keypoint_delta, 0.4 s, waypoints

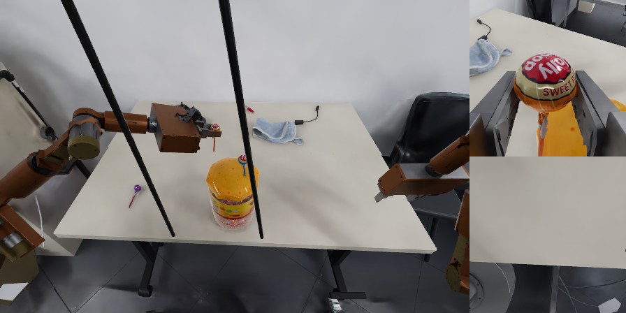R 456 531 368, 0 98 19, 100 0 2, 84. L -54 368 468, 86 37 35, 41 -8 -91, 24. Base. Camera 679, 0 71 71, 100 0 0

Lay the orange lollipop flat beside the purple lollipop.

R500500500 L486483500492508514495508499
